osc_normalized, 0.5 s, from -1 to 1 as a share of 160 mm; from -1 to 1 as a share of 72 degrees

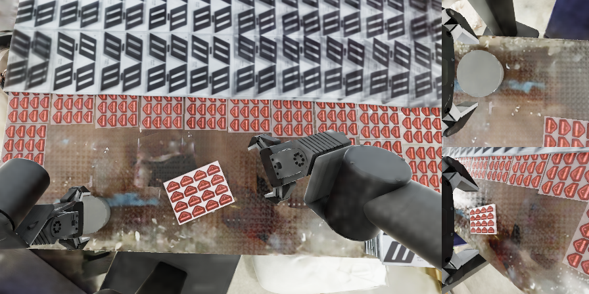R 343 -125 137, -23 28 -93, -76 -65 0, 106. L 81 236 41, 0 0 -100, 91 42 0, 106. Camera 279 -51 756, 14 4 -99, 37 -93 1

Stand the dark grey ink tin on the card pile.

[-0.001, 0.003, -0.001, 0.000, 0.000, 0.000, -1.00, 0.000, 0.006, -0.018, 0.000, 0.000, 0.000, -0.99]
